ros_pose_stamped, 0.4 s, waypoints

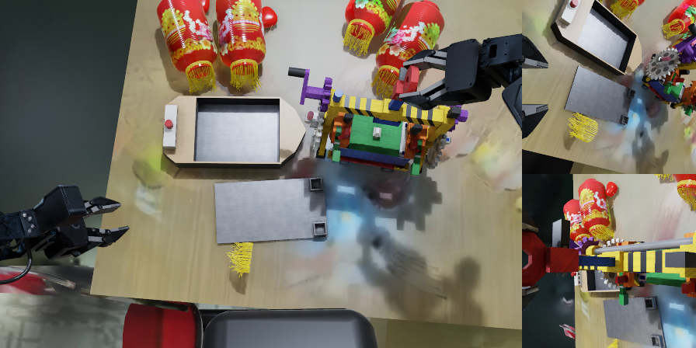R 504 -225 368, 14 69 -71, -99 17 -3, 50. L 292 269 280, 25 -62 -74, -93 -37 -1, 36. Camera 155 20 1162, 24 0 -97, 0 -100 0
right_pose: {position: {x: 0.5038, y: -0.2251, z: 0.3677}, orientation: {x: -0.599, y: 0.704, z: 0.236, w: 0.299}}
right_gripper: {position: 0.0501}
left_pose: {position: {x: 0.2918, y: 0.2688, z: 0.2805}, orientation: {x: 0.772, y: -0.524, z: 0.299, w: 0.199}}
left_gripper: {position: 0.0364}

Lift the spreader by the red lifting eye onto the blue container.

right_pose: {position: {x: 0.5029, y: -0.2259, z: 0.3593}, orientation: {x: -0.597, y: 0.707, z: 0.237, w: 0.296}}
right_gripper: {position: 0.0078}
left_pose: {position: {x: 0.2919, y: 0.2689, z: 0.2805}, orientation: {x: 0.773, y: -0.523, z: 0.299, w: 0.200}}
left_gripper: {position: 0.0380}
